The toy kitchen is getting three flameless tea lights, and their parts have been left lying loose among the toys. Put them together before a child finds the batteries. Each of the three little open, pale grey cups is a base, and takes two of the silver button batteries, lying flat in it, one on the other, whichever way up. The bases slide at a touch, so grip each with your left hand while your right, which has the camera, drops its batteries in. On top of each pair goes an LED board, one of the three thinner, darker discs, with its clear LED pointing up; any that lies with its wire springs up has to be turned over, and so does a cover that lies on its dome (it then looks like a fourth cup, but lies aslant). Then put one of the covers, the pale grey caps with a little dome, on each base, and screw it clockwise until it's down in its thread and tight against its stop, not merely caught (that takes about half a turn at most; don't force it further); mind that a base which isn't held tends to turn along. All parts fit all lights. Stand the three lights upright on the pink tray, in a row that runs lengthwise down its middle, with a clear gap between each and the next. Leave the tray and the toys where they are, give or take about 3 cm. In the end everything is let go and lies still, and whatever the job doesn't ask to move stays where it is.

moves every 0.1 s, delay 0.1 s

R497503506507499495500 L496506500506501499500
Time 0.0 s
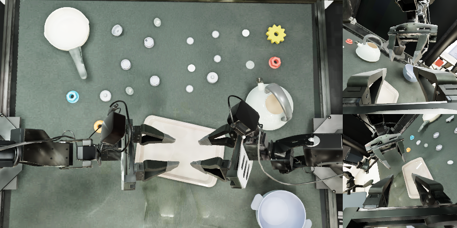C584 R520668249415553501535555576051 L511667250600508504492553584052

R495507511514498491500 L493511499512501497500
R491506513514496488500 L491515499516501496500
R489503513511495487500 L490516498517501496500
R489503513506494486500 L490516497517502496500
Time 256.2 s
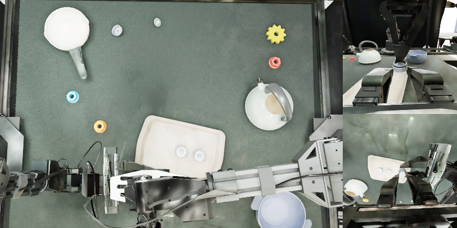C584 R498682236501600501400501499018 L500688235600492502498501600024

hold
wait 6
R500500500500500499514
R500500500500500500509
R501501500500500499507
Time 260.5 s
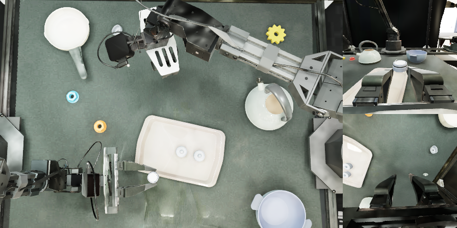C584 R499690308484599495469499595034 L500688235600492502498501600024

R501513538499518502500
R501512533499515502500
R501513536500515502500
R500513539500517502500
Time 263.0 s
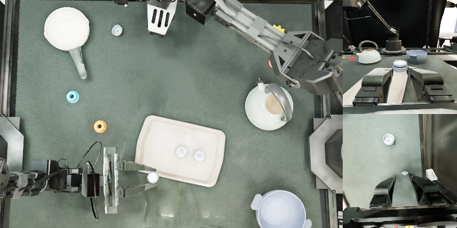C584 R498704336477597504518500598035 L500688235600492502498501600024

R505503507
R504500507
R504501507
R504503507
R505506508
R500500500500500500500
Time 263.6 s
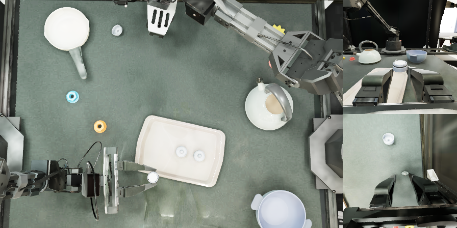C584 R498705336477597504518500598035 L500688235600492502498501600024

R500500500
hold
R501500500
R500500499
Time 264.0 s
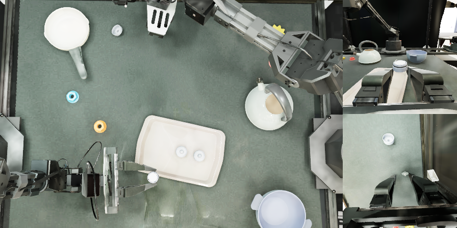C584 R497705336477597504518500598035 L500688235600492502498501600024

R500499498
R499498497
R499499497
R499499496
R499499496
R498498499
R496498501501500500500
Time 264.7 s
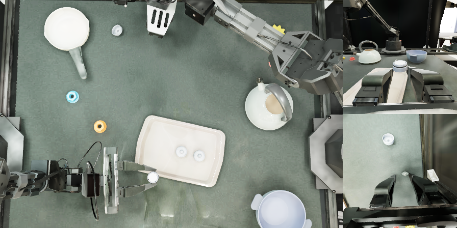C584 R497705336477597504518500598035 L500688235600492502498501600024

R495498504502499500500
R496498503
R498497503
R498498501
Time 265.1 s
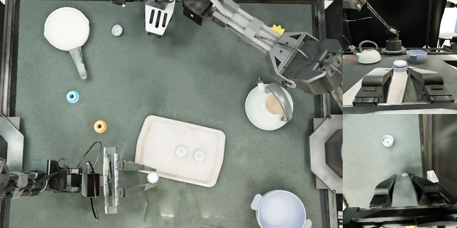C584 R497705337477597504519500598035 L500688235600492502498501600024

R499497502
R499497502
R499497502
R499497501
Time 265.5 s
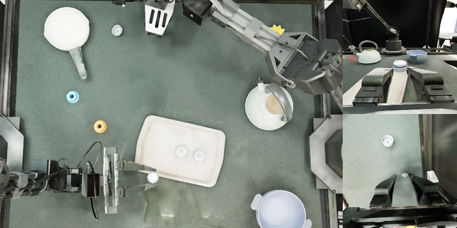C584 R496705337478597504519500598035 L500688235600492502498501600024

R499497502
R499497502501500500478
R499497502501500500478
R499497502501499500486
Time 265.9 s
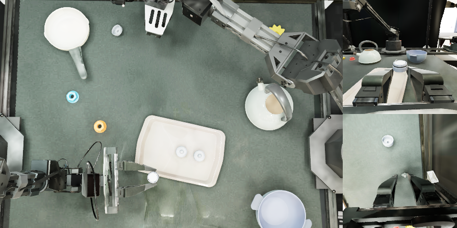C584 R496705337478597504519500598021 L500688235600492502498501600024

R499497502
R499497502
R499497502
R499497501
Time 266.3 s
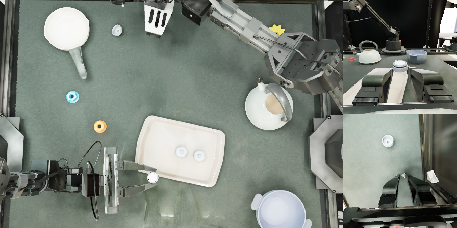C584 R496705337478597504519500598013 L500688235600492502498501600024

R502482499502496501500
R505468496501493502500
R515470486501490502500
R522477476501488502500
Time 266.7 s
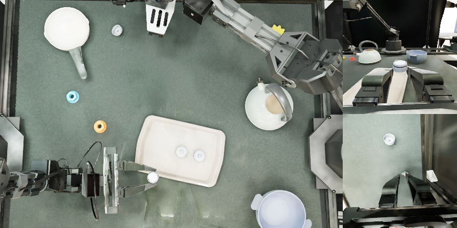C584 R498703336478598503515500599013 L500688235600492502498501600024

R524488470502487502500
R522494462501486502500
R520498456500485502500
R519498455500485501500
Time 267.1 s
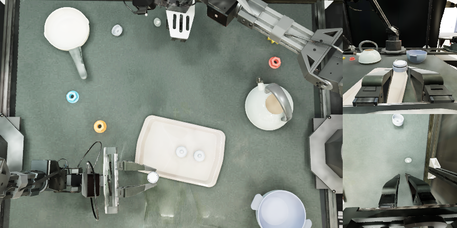C584 R510701331477597502503499600013 L500688235600492502498501600024

R519500454500485501500
R519500455500485501500
R517501456499485501500
R509500463499488501500
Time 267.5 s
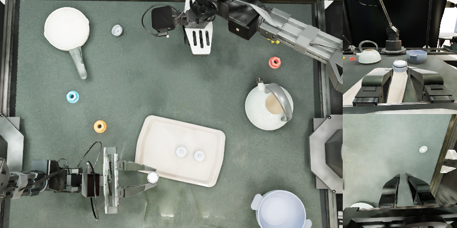C584 R520702322477597499489498599013 L500688235600492502498501600024

R504505469499489501500
R502510472499489501500
R501512473499490500500
R500510475499491500500
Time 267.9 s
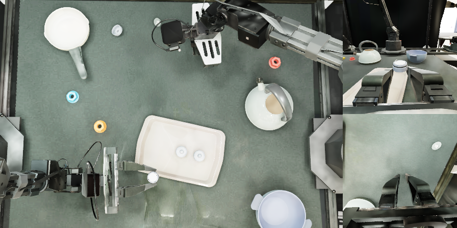C584 R524705317477597497481499598013 L500688235600492502498501600024

R498506478500492500500
R495504480500493501500
R494505482499495500500
R493506482499495500500
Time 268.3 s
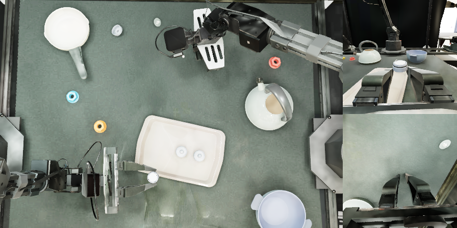C584 R525708315477597496477498597013 L500688235600492502498501600024

R494509482499495500500
R494511482499495500500
R494511482499496499500
R495509481498496499500
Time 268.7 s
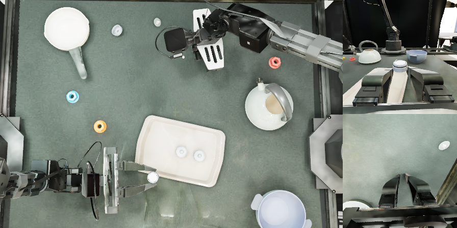C584 R525709316475597497477497597013 L500688235600492502498501600024

R495507481498495499500
R495506481498495499500
R496506481498495498500
R496506481498496498500
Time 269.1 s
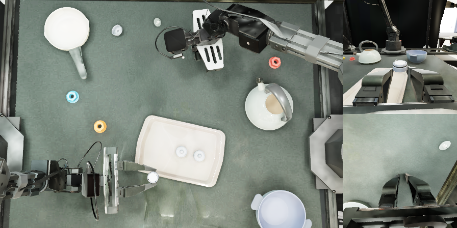C584 R525709315475597497477497597013 L500688235600492502498501600024

R497505484498496499500
R498504490
R499501496
hold
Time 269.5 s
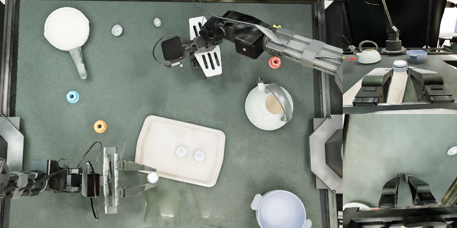C584 R524711311476597494473499596013 L500688235600492502498501600024

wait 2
R496484504500502500500
R493468508500504500500
R483468520501509501509
R474474531502513502509
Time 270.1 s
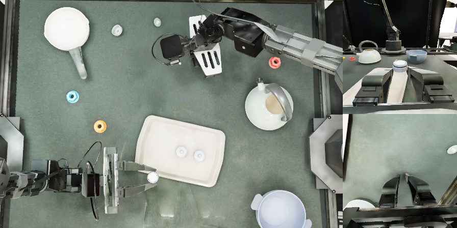C584 R523708311478597493476501597014 L500688235600492502498501600024

R472483535502514501506
R472489536502515501509
R473490539502516501509
R473489540502516501506
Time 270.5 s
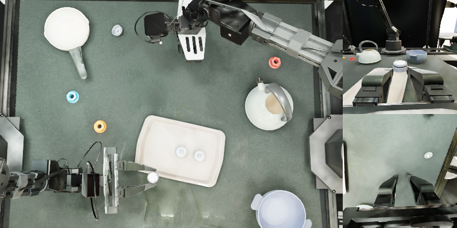C584 R513703320477597498492500600026 L500688235600492502498501600024

R474489541502516501509
R477490538502515502509
R480490534502513502505
R484489529502510502500
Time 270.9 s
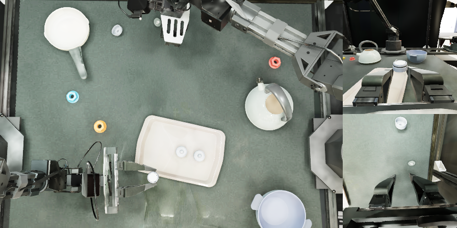C584 R505703331478597502509500600037 L500688235600492502498501600024

R489489523502507502500
R493494517502505502500
R496498514502504502500
R498499513502503502500
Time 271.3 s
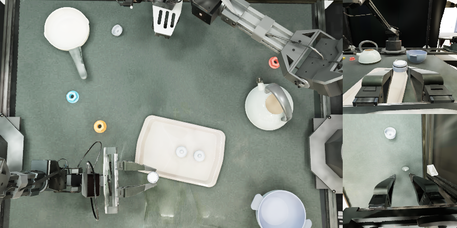C584 R501703335478598503516500599037 L500688235600492502498501600024

R498499512502503502500
R498498513502503502500
R498498512502503502500
R498498512502503502500
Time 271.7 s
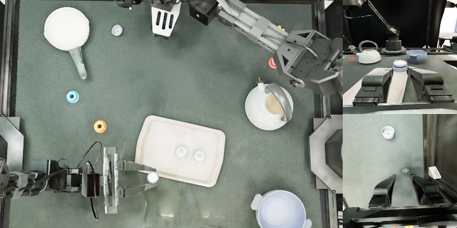C584 R500706336479598503516500599037 L500688235600492502498501600024

R499496513503503502500
R499493512503503502500
R499491513503503503500
R500491512502503503500
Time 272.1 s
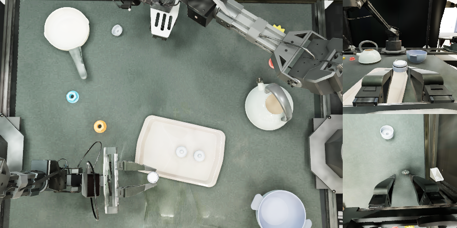C584 R500708336479598503517500599037 L500688235600492502498501600024

R500491512502503502500
R501491512502502502500
R501491511502502502500
R502492510
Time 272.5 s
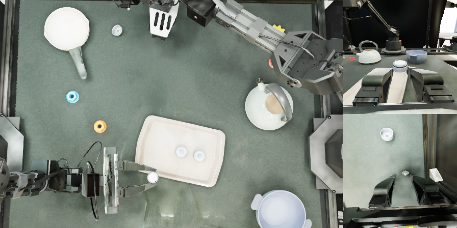C584 R499708336478597504518500598037 L500688235600492502498501600024

R503494510
R505488506503506507500
R508482502505510512500
R508481502506512517500
R505484504506512519500
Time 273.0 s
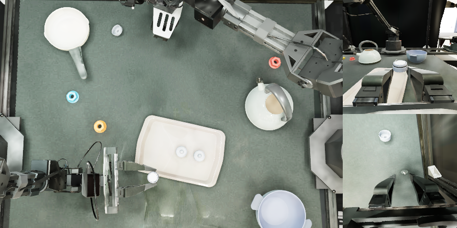C584 R500706337470595509524498597037 L500688235600492502498501600024

R501490502506512519500
R498492501506511518500
R497492499507511518500
R497492500508511518500
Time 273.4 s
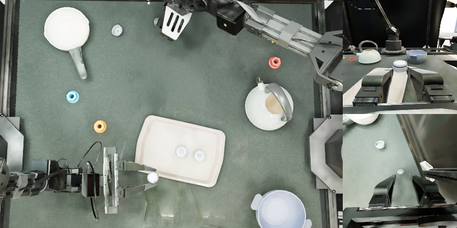C584 R501704339453585522538497592037 L500688235600492502498501600024

R496494501506508513500
R495496501504504508500
R495497501502502505500
R495498502502501505500
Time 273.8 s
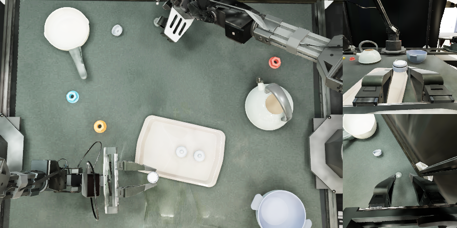C584 R500704341444576532547497588037 L500688235600492502498501600024

R497500500501501503500
R499501498
R500505495
R500504495
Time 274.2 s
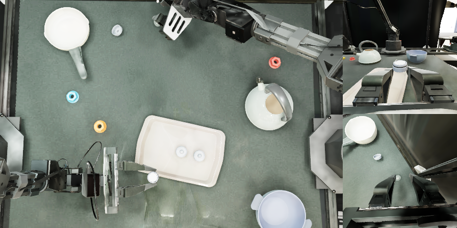C584 R499702343441573535548497588037 L500688235600492502498501600024

R500504495
R500503496
R500502496
R499501497
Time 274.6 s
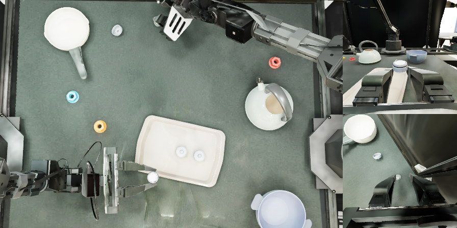C584 R499703342442574534549498587037 L500688235600492502498501600024

R499500497
R499499499
hold
R499499499
R499499499
R499499499
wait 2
R497504494499498499500
R495508490499498498500
R494509489499497497500
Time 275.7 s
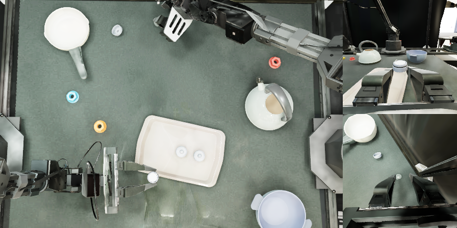C584 R499703341442574534548498588037 L500688235600492502498501600024

R495512492499498498500
R498514496
R499512499
R499512500
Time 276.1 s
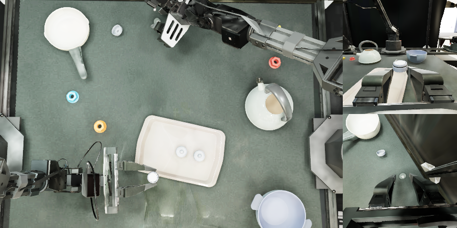C584 R498706339442575532547498588037 L500688235600492502498501600024

R500514500
R501515500
R501513499
R501510499
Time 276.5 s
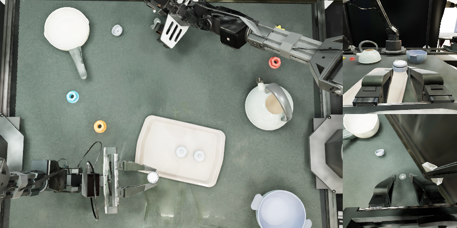C584 R497708339442575532547498588037 L500688235600492502498501600024

R501508499
R501507499
R501506499
R501507499
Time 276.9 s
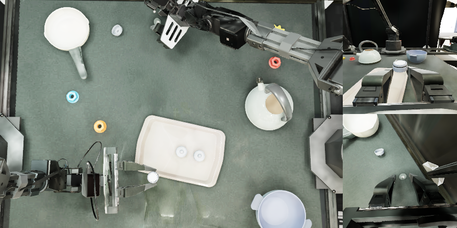C584 R497709339442575532547499588037 L500688235600492502498501600024

R501506499
R500503500
hold
hold
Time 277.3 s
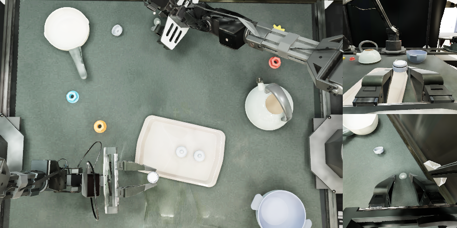C584 R498710339442575532547498589037 L500688235600492502498501600024

hold
hold
hold
R499499500500500500475
R500498500500500500475
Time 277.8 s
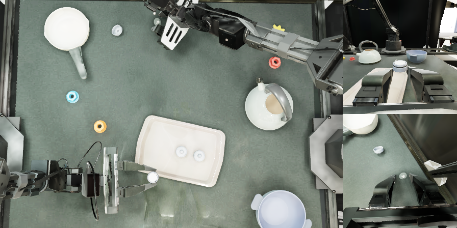C584 R498711339443575532546498589032 L500688235600492502498501600024

R499499500500500500485
R499499500500500500492
R500499500500500500492
R499499499500500500492
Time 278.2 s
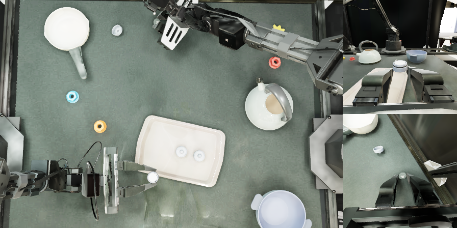C584 R498711339443575532546498589021 L500688235600492502498501600024

R502484498500496500490
R505469495500492500490
R514469486500488501490
R524474481500487502490
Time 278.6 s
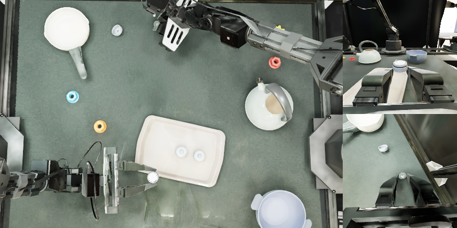C584 R498707335442577527539497592021 L500688235600492502498501600024

R528486482500489502490
R531492480499490501490
R532493477499489501490
R531493478499489501490
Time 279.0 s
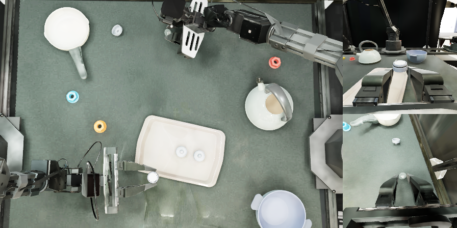C584 R506703327437576516521497598021 L500688235600492502498501600024

R532495477498489501490
R532495477498489501490
R530496478499490501490
R521497486499494501490
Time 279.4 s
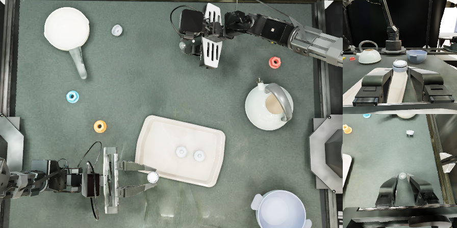C584 R516702318435576505505497600021 L500688235600492502498501600024

R516504489499494501490
R514510492499494500490
R514512494499494500490
R513512495499495500490
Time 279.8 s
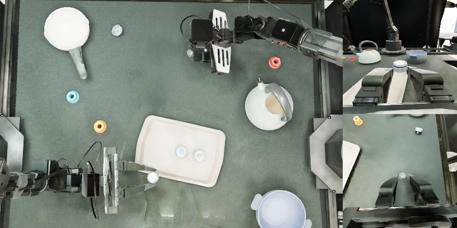C584 R520703314434575500495497600021 L500688235600492502498501600024

R510510497498498500490
R508512498
R507514499
R506515500
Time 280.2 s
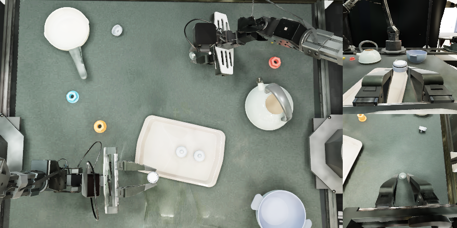C584 R522705313434575497491497600021 L500688235600492502498501600024

R506515500
R506515501
R507514500
R506510501
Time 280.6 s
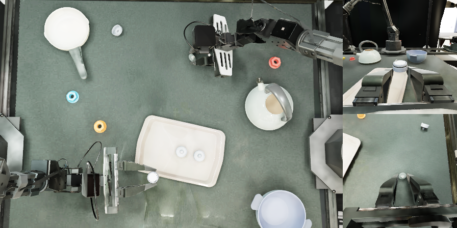C584 R522707312434575496491497600021 L500688235600492502498501600024

R506508501
R506507501
R506506501
R506506501
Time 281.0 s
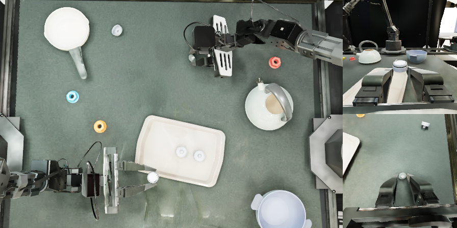C584 R522708312434575496492497600021 L500688235600492502498501600024

R505505500
R504503500
R502502500
hold
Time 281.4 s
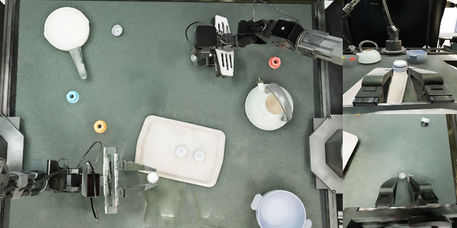C584 R523710313434575496493498600021 L500688235600492502498501600024

hold
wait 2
R500500500500500500519
R500500500500499500519
R500499500500500500513
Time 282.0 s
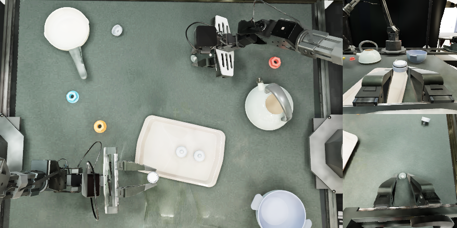C584 R523710313434575496492498600031 L500688235600492502498501600024

hold
hold
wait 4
R501485500500500499500
R502469500500499498500
